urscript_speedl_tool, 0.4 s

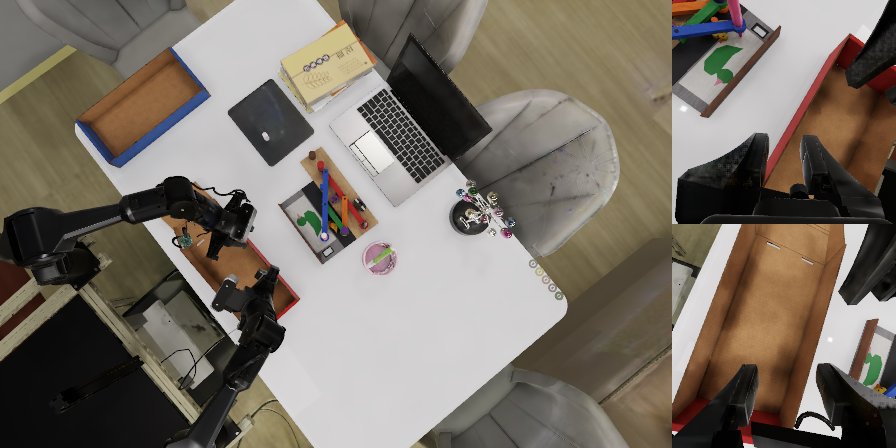R -189 941 -65, -25 90 35, 49 -19 85, 49. L -219 942 53, 39 87 -29, -35 -15 -92, 26. Camera 1063, 0 100 9, 100 0 0

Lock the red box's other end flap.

speedl(in_tool([0.024, 0.061, 0.035, -0.08, 0.31, 0.43]), a=5) # right
rq_move(114) # right
speedl(in_tool([-0.063, -0.038, -0.030, 0.25, -0.16, -0.53]), a=5) # left
rq_move(219) # left
